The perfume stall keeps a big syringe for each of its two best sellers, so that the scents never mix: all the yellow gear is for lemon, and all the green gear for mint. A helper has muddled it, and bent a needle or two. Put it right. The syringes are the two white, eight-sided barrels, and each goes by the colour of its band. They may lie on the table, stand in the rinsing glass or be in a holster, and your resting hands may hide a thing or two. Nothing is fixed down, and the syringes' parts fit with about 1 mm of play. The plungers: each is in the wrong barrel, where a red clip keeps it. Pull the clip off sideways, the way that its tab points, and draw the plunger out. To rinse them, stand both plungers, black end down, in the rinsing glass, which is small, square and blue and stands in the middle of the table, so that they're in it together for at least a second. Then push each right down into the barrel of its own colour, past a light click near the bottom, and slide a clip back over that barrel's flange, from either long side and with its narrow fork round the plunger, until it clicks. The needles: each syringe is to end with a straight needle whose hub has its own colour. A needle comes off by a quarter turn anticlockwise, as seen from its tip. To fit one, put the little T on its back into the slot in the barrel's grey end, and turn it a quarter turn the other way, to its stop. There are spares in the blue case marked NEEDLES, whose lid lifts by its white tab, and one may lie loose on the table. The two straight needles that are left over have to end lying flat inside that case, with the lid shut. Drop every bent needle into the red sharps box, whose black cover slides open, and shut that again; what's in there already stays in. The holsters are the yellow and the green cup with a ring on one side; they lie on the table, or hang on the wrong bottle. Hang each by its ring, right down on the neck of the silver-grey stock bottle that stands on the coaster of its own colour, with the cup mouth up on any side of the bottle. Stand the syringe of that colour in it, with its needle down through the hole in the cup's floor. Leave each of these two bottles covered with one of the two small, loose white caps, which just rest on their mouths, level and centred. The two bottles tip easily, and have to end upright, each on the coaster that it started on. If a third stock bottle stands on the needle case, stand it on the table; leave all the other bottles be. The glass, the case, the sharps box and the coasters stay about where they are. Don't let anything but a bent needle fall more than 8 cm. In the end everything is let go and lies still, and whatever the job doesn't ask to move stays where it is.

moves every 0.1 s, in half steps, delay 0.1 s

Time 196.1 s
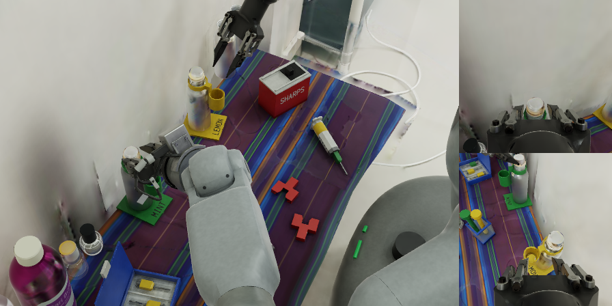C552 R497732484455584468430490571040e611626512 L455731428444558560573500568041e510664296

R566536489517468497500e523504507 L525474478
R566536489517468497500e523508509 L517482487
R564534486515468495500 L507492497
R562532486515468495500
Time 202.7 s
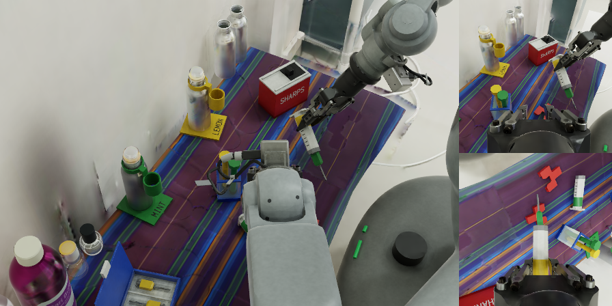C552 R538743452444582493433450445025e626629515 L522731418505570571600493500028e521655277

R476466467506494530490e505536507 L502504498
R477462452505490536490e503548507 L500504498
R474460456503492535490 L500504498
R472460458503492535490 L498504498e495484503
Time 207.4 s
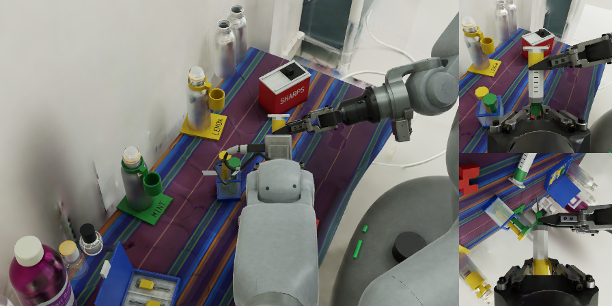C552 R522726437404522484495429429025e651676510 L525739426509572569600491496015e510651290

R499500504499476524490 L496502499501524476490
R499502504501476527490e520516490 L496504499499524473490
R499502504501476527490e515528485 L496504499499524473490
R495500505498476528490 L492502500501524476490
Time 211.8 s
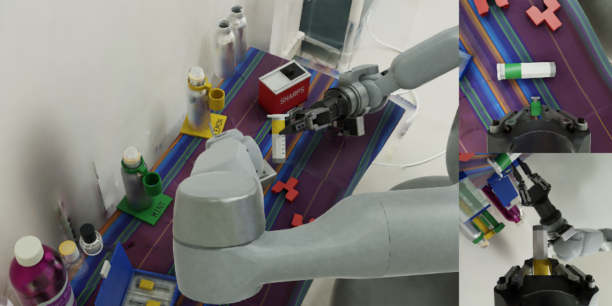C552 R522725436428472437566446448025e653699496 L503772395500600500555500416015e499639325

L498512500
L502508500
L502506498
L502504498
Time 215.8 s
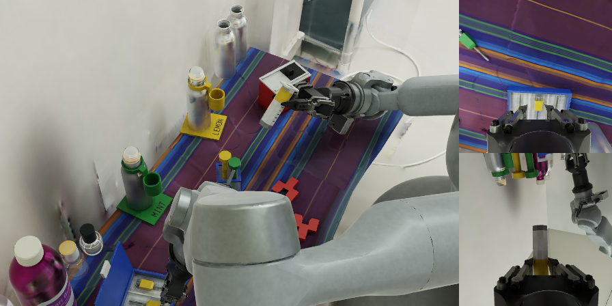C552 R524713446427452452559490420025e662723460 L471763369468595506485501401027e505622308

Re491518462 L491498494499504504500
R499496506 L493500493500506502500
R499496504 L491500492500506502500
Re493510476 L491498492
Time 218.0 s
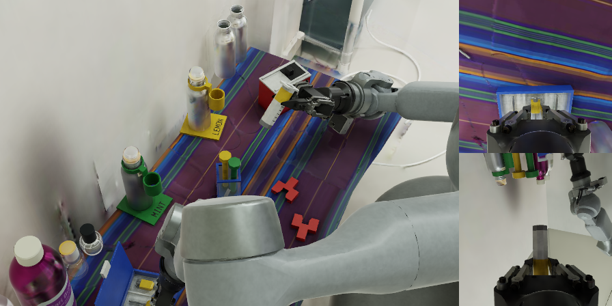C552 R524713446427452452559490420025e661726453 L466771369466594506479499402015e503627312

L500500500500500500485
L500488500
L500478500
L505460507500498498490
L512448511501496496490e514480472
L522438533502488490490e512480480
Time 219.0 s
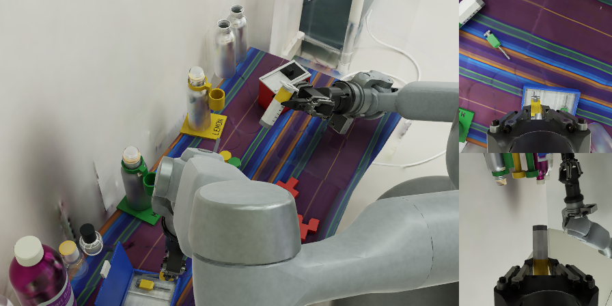C552 R524713446427452452559490420025e661726453 L474754378479598503494502400015e505621310

L530456561504480480490e494506519
L527466548501482484490e493510515
L530468553503482484490
L536468556504482482490
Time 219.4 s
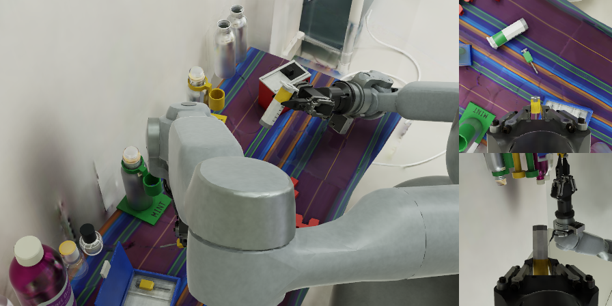C552 R524713446427452452559490420025e661726453 L482746390493600503509503400015e503621315

L530470553504484482490
L530474553501482484490
L532474553502480482490
L532476553502484482490e491522523
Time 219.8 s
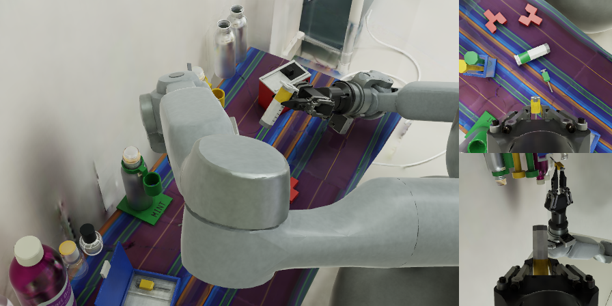C552 R524713446427452452559490420025e661726453 L490740401506600504523503403015e502621321

L530478553501482484490e490526520
L537478559504480482490
L536478556504482482490
L532482553502482482490
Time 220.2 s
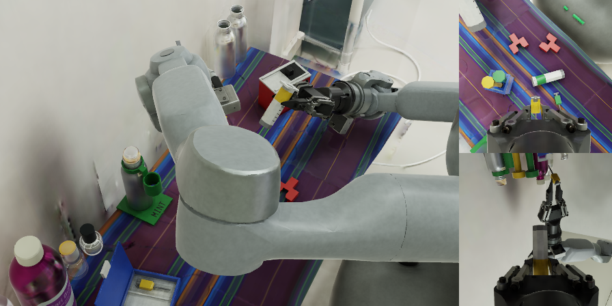C552 R524713446427452452559490420025e661726453 L497736412518598507535500407015e501625326

L535484558502482482490
L534486556501482484490
L534488552501482484490
L533492550503484484490
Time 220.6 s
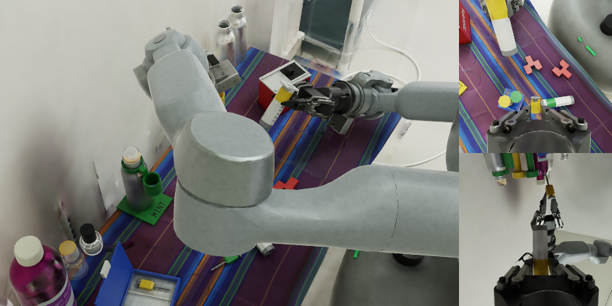C552 R524713446427452452559490420025e661726453 L505733423529595511547496412015e500628332

L528494542503486486490
L521496535500488488490
L518496530502492490490
L516496524502494492490
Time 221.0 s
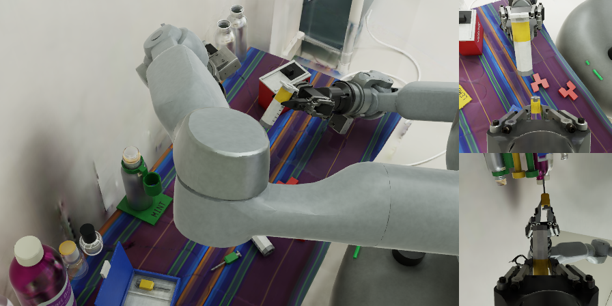C552 R524713446427452452559490420025e661726453 L510732431537591516555492417015e499631336

L513498519501494494490
L509498516501494496490
L507498514
L508496512501496496490
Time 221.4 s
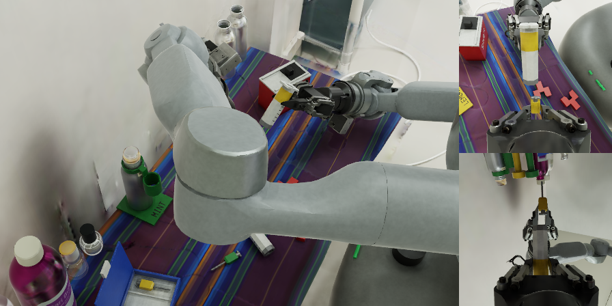C552 R524713446427452452559490420025e661726453 L512732434540590518557491419015e499632338

L508496512
L506498509499496496490
L508498512
L505500507
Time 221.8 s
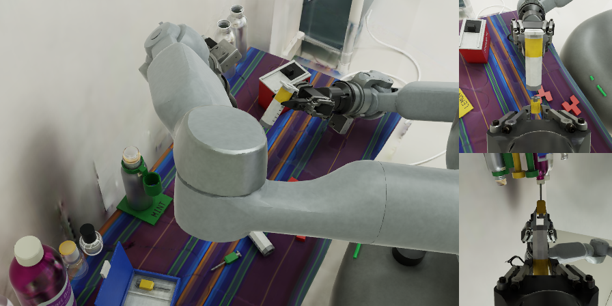C552 R524713446427452452559490420025e661726453 L514731436541589519559489420015e499633339

L504498503
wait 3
L502498502
L504498503502500498490
L505498505
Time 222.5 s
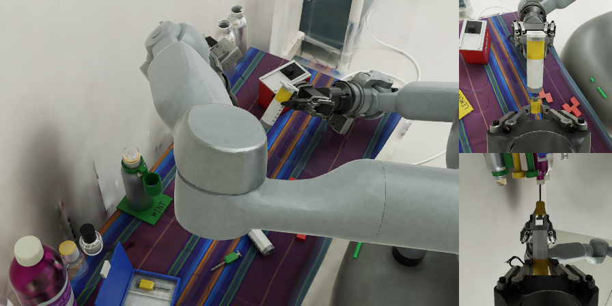C552 R524713446427452452559490420025e661726453 L514731437542589519559489420015e499633340

L507498506502500498490
L509494508504500499490
L511492508
L509490508
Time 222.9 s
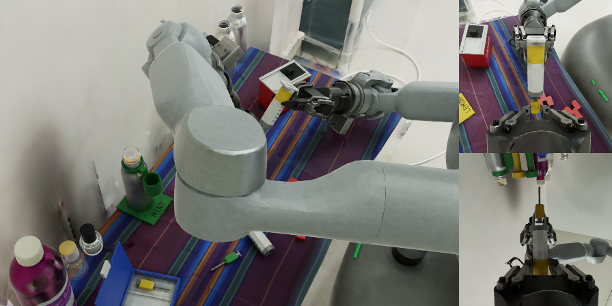C552 R524713446427452452559490420025e661726453 L515730438542588521559490420015e499633340

L508490510500500498490
L508488510
L507490506
L504492503
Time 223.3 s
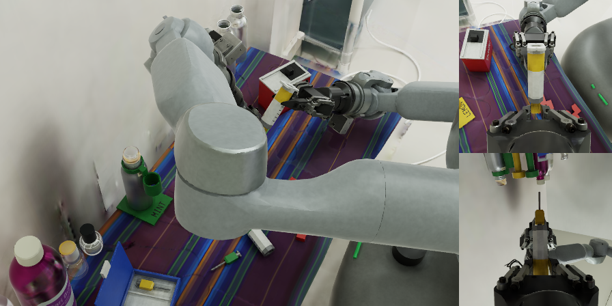C552 R524713446427452452559490420025e661726453 L517728440543588521559490420015e499633340

L504496503
hold
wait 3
R498500500495508495490 L500498500507492506490
R498500502488518489490 L500498500512484511490
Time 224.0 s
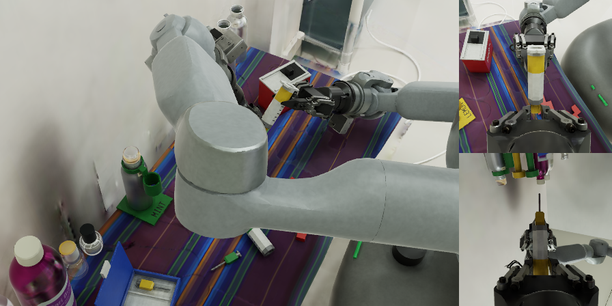C552 R523713447426452454557489419025e662726451 L517728440542588522561491421015e499633339

R503500496484522487490 L505500495516480513490
R502498498482522486490e545494431 L507498497518478514490
R502498498482522486490e543492431 L507498497518476514490
R502498498482524486490 L507498497518476514490
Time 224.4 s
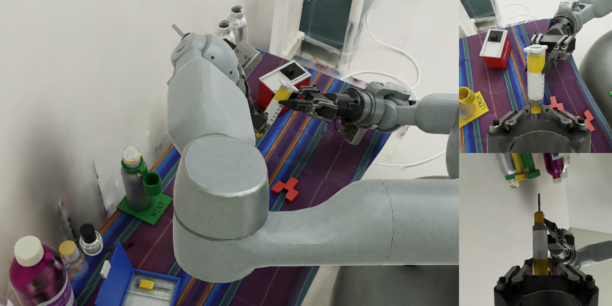C552 R523713447415455471542475413025e670724441 L517728441529588538572506431015e499634327

R503500496483524484490 L507498497517478516490
R501498496483524484490 L507498497517476516490
R500498498482524486490e537480467 L507498497518476514490
R501498496482524486490e535480479 L505498497518478514490e509504465
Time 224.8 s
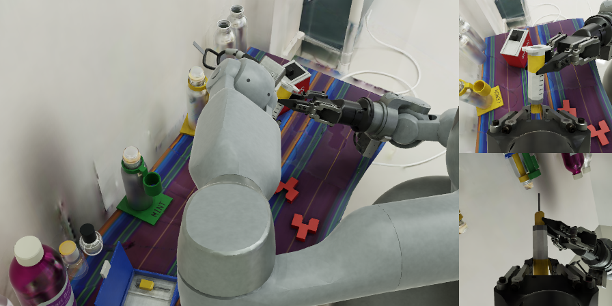C552 R523713448407463493523461411025e677722429 L517728441511585552582522447015e500637315

R501500494485522485490 L507500495518476514490e507498475
R501500494483524484490 L505500495515476515490
R501502494482522486490e519486477 L505500495515478515490
R501500496482522488490e516490499 L504498499516480513490
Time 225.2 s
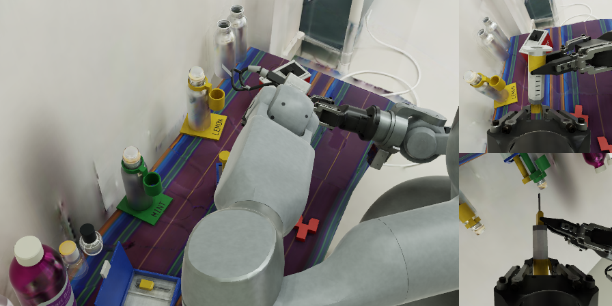C552 R523714448405473514502449414025e682718422 L517728441492578563587537466015e502640310

R502500492491510492490 L505500497507490506514e500500502
R502500492 L507502497502498500513e499484506
L502498500502500502511
L503504496
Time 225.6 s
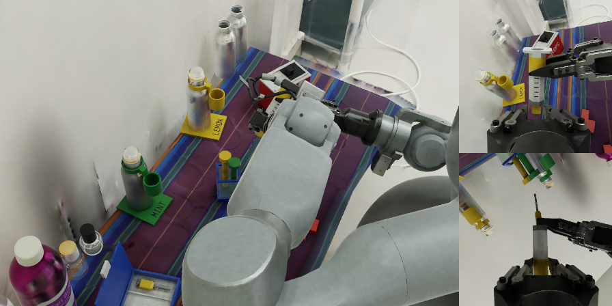C552 R523714448405479522493444417025e684717421 L517727441484574566587542474026e502642310

L502502498
L501504496
L500504498
L502498492
L503490486
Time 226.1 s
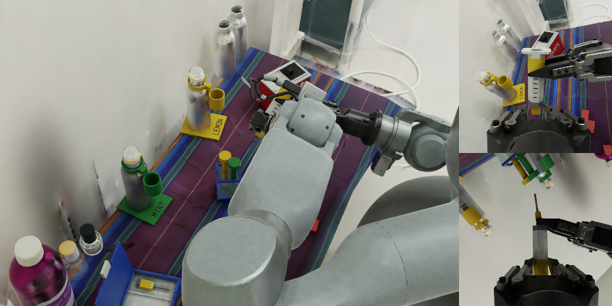C552 R523714448405479522494444417025e684717422 L517727441484573566587542474027e502641309

Re503502544 L503476474498502500500e507454483
Re504502552 L506466469498504502500e513438476
R499498496 L497466473495514505500
L498476477491522506500
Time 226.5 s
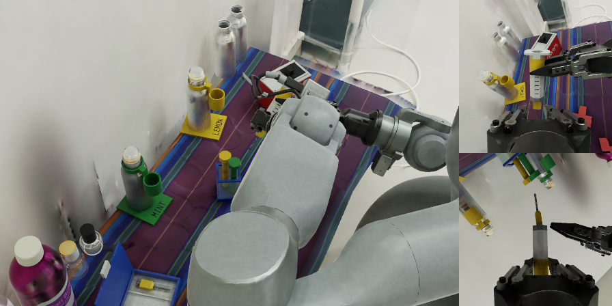C552 R523714448405479522493444417025e685717428 L518722436486574565586542470027e504633307

R502494509504494501490 L482482490490528510500
R507492516506490499490e512490551 L478488500487532512500e508428522
R518486534515482497490e526476585 L471494502487534514511e507428534
R526480542519474498490 L469496502487534514511
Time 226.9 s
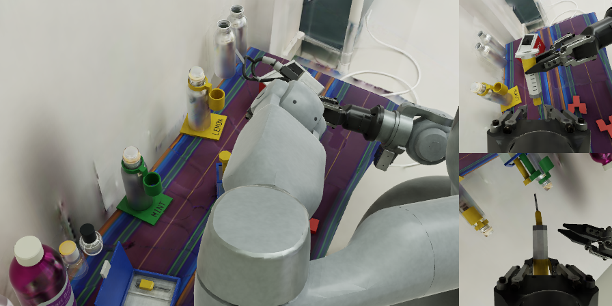C552 R524713449403479516498446416025e686715435 L517719435495579561574544449028e505622307

R532478555523472497490 L469504500485532513507
R533480558526468495490 L471504502487534514500
R533478560526468495490 L473506503487534512500
R532482562526468495490 L471510502487532512500
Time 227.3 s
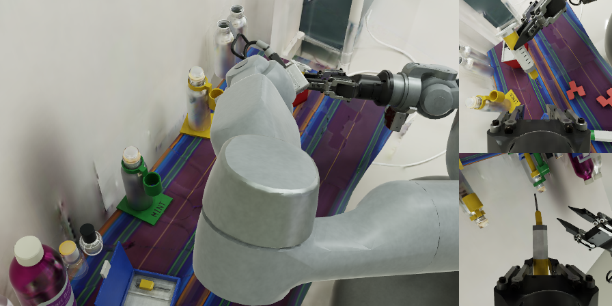C552 R530709458402481492516457411025e692705457 L514719435503584554554544428037e506613315

R533488558526468495490 L471510502487532514500
R533494558526470493490 L473512501487534514500
R526510542526470493490 L475512503487534514500e494502540
R521520529526470495490 L475514503485534511500e492508539
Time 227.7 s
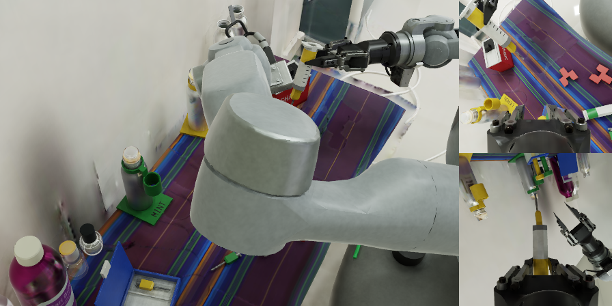C552 R537707467407487466536470412025e692692476 L510721435508589544529540413037e506610323

R509532506524468495490 L479516504488534510500
R498540489522468494490 L476516505487534512500
R490546469522468494490 L477518502487534514500
R485548462522470494490 L479518502487534514500
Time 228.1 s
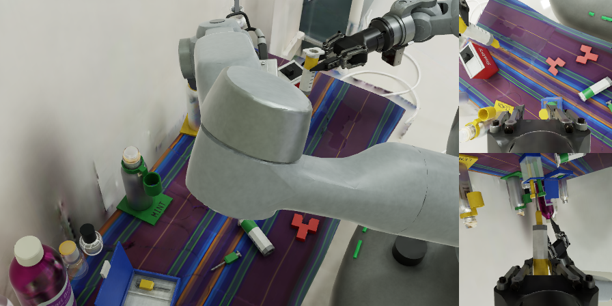C552 R539713466417497444555483419025e685689487 L507724436511594533503533405037e505610332

R482542456520468494490 L480520500485532511500
R481542453520468494490 L482520500485534511500e495516544
R477540452519468496490 L482522500487534512500e496520540
R477540451517468495490 L485522503488534510500
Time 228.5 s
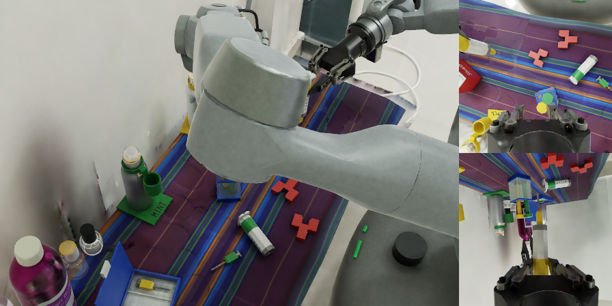C552 R535721456432511427573492432025e673692493 L504728436509597520476522405037e505611342

R484522470511482496490 L489514502493520507500
R487518473509486498490 L487512502493516507500
R488524471511482498490 L488514498492520509500
R484520468511480498490 L492514500493520507500e494524517
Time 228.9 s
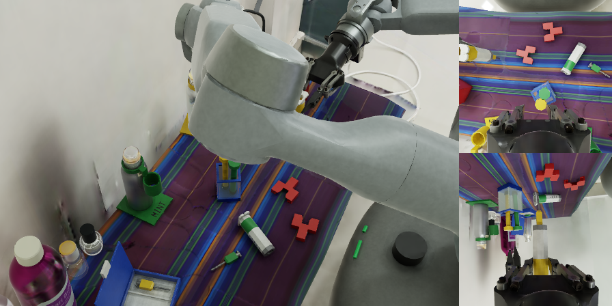C552 R533727450445520419582496443025e663697495 L502731436507599513459515410037e505612348

R489514482507488497490 L494510499495512503500e489526502
R491510484504492499490 L494508501495512503500
R493512484504490499490 L492508500495514505500
R491510484504490499490e471498511 L494510501495514505500
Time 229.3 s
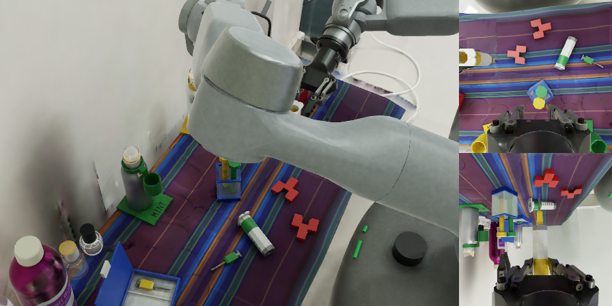C552 R531730445453525416587498451025e655699496 L501732436504600508449509415037e504616351

R490508488504492499490e475492513 L494510499495512503500e493522505
R496510491504494499490 L494508499495510503500e492526500
R497508493504496499490 L496506499498506502500
R497504495 L494506501497510504500
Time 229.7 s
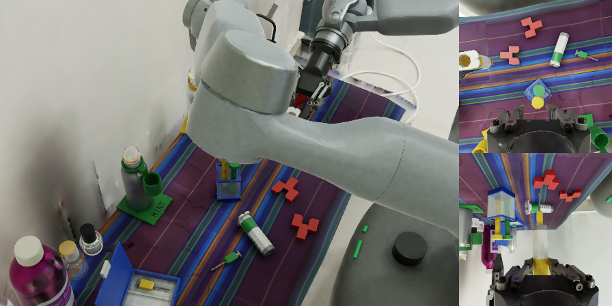C552 R530731443457528414589499455025e651698497 L501734436503600505442505419037e504618353

L492510498495514505500
L494512501493516505500
L494510499495510503500e495520505
Re496492507 L496506499e495518495
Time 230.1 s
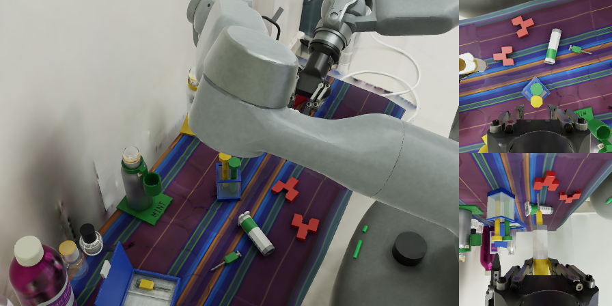C552 R529732443458529414590499456025e650698498 L500735437500600501434501425037e504619356

Re498492508
R501502504
R501500504 L496502497
R499500504 L496502497
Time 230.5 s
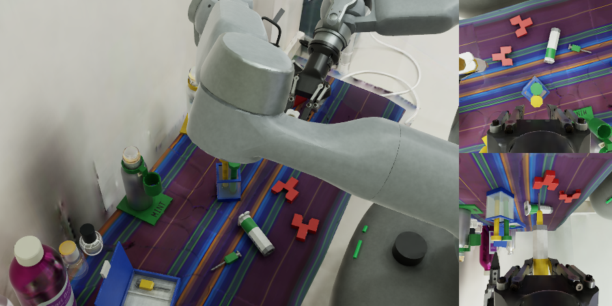C552 R529732442458529414590499456025e650698498 L500736437500600501434500425037e503621355

hold
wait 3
L500506498
L500512500
L500526500
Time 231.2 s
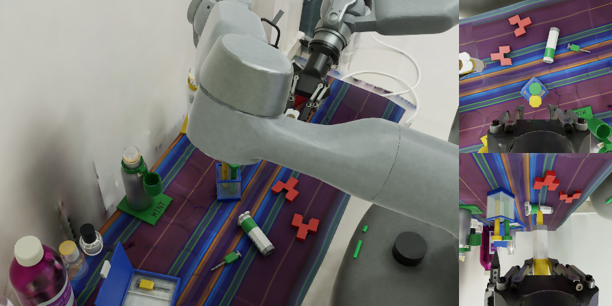C552 R529732442458529414590499456025e650698498 L499736436499600501434500425037e503622355

L500534502
L502538500e490542498
L502538500e491544496
Re498488510 L502528502
